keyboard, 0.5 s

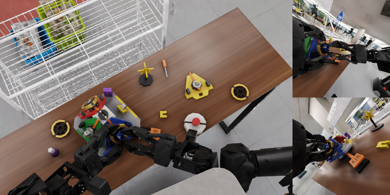R -70 922 221, -91 24 34, -9 70 -71, 25. L -80 934 235, 63 34 70, 20 79 -58, 64. Camera 1089, 0 93 36, 100 0 0

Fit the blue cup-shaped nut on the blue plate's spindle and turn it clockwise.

R> k7 e6 j7 x16 L> x10
